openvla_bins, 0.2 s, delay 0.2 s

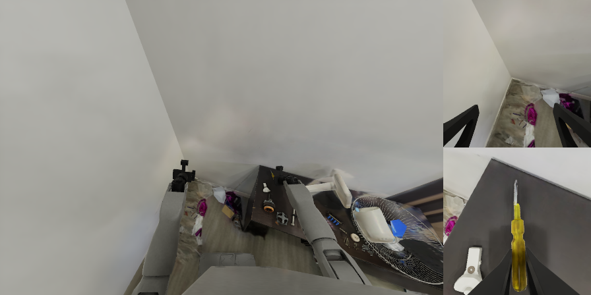R 422 249 968, -5 15 99, 100 -8 6, 16. L -242 163 841, -10 -17 98, 99 11 12, 89. Base. Camera 958, 0 -66 -75

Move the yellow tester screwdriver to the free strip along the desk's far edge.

121 124 138 130 127 128 0 128 128 128 128 128 128 252 128 128 128
